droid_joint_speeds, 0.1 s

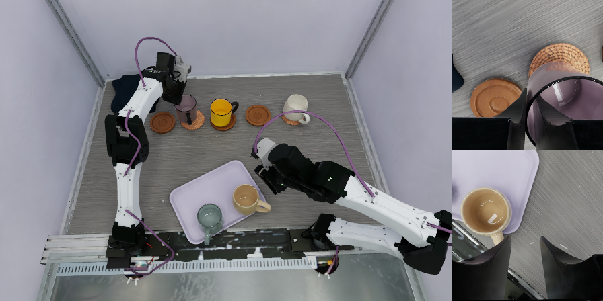R joints 56 52 52 -48 11 4, 157 -127 191, 53 43 -73, 71 -69 10, 35. L joints -12 134 122 -46 5 12, 541 187 93, 48 -20 -85, -42 -91 -3, 8. Camera -174 -5 954, 49 1 -87, -3 -100 -2

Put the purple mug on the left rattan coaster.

[0.16, 0.10, -0.31, 0.39, 0.05, 0.04, 0.61, 0.01, -0.01, 0.00, 0.02, 0.02, 0.01, 1.00]
